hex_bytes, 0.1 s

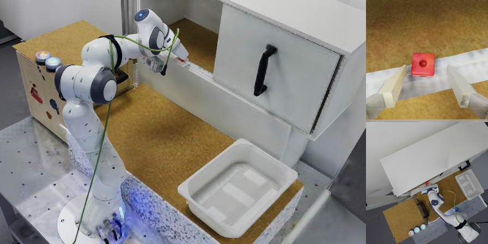R 55 980 1582, 51 76 39, 60 0 -80, 66. Camera 1437, 4 66 75, 100 -6 0

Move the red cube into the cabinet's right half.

8057FF80E7F8804800AC7
